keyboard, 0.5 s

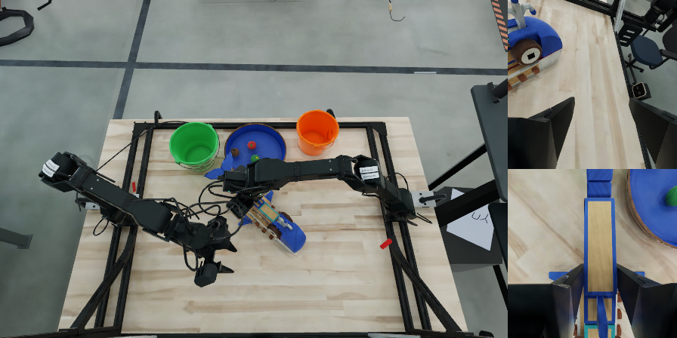R -25 916 339, -20 97 17, 69 1 72, 31. L -75 851 127, 70 66 -29, -8 -33 -94, 59. Camera 1021, -1 90 43, 100 2 0

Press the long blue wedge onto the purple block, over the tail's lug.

R> d1 f7 x15 L> x1
